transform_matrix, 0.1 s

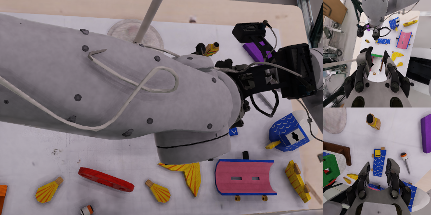R 427 -219 76, 23 22 -95, 22 -96 -17, 47. L 320 -93 325, 32 -65 -69, -95 -21 -24, 28. Camera 147 199 852, 26 -28 -92, -8 -96 27
right matrix: 0.947 0.222 0.232 0.427 0.170 -0.959 0.225 -0.219 0.273 -0.173 -0.946 0.076; gripper: 0.047
left matrix: -0.009 -0.948 0.318 0.320 -0.733 -0.210 -0.646 -0.093 0.680 -0.239 -0.693 0.325; gripper: 0.028

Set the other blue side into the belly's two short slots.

right matrix: 0.947 0.223 0.232 0.427 0.171 -0.959 0.225 -0.219 0.273 -0.173 -0.946 0.076
left matrix: 0.091 -0.956 0.280 0.319 -0.715 -0.259 -0.650 -0.095 0.693 -0.141 -0.707 0.322
